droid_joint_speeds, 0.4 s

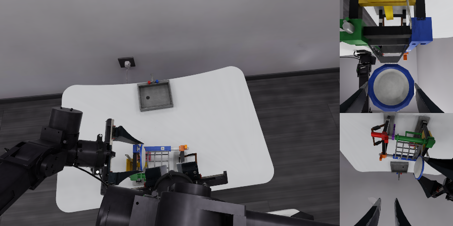R joints 74 96 97 -83 34 -110, 193 -18 313, 51 -4 -86, -2 100 -6, 20. L joints -22 86 50 -26 54 -118, 241 56 210, -8 -85 -53, 99 -11 2, 63. Camera 135 -7 743, 37 -5 -93, -13 -99 0

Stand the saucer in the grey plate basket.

[0.00, 0.00, 0.00, 0.00, 0.00, 0.00, 0.77, 0.00, 0.00, 0.01, -0.01, 0.01, 0.00, 0.74]
